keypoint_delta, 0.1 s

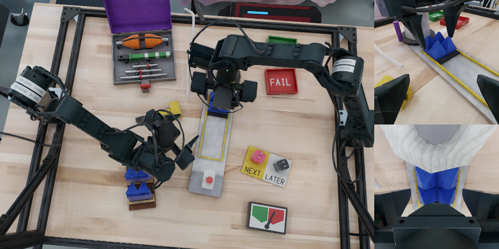R 107 923 331, -4 98 -20, 98 0 -18, 79. L 1 902 236, 70 40 59, 64 0 -77, 79. Camera 964, 0 97 26, 100 0 0

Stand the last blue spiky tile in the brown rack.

R500505500496500500505500500 L500500500503500497497500504
